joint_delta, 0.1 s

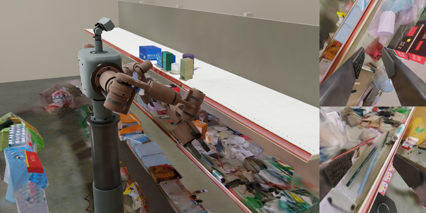R joints -26 87 0 -85 30 124 132, 440 -340 46, 39 -65 -65, -86 -52 1, 82. L joints 19 71 -10 -109 137 -119 -27, 428 348 95, 44 37 -82, 63 52 58, 35. Camera -335 -1656 852, 35 87 -34, 93 -37 0

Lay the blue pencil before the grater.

R496504498504492500507500 L500500500500500500500501
